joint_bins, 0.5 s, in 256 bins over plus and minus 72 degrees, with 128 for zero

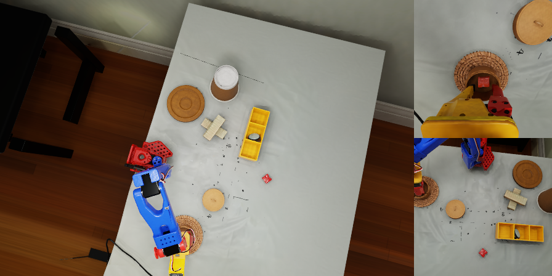R joints 59 6 18 61 76, 114 -177 41, 4 -7 -100, 97 25 3, 28. Camera 136 -7 800, -4 13 -99, 97 26 0

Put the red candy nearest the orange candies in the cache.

123 123 115 145 133 59
